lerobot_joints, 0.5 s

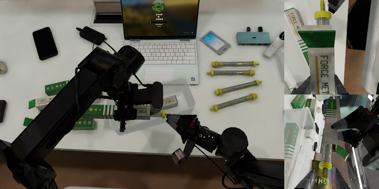R joints 38 88 20 69 -25 -91, 268 -16 162, 48 88 -1, 0 1 100, 31. L joints -33 105 105 -86 8 56, 285 96 179, -1 -16 -99, -100 -1 2, 32. Camera 3 4 850, 45 9 -89, 5 -100 -7
{"right_j1.pos": 37.9, "right_j2.pos": 87.9, "right_j3.pos": 20.3, "right_j4.pos": 68.8, "right_j5.pos": -24.7, "right_j6.pos": -90.9, "right_grip.pos": 36, "left_j1.pos": -33.4, "left_j2.pos": 104.5, "left_j3.pos": 105.5, "left_j4.pos": -85.9, "left_j5.pos": 7.5, "left_j6.pos": 56.1, "left_grip.pos": 36}

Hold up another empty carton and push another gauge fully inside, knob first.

{"right_j1.pos": 37.3, "right_j2.pos": 87.8, "right_j3.pos": 20.2, "right_j4.pos": 68.1, "right_j5.pos": -26.7, "right_j6.pos": -91.0, "right_grip.pos": 36, "left_j1.pos": -33.4, "left_j2.pos": 104.5, "left_j3.pos": 105.5, "left_j4.pos": -85.8, "left_j5.pos": 7.5, "left_j6.pos": 56.1, "left_grip.pos": 31}
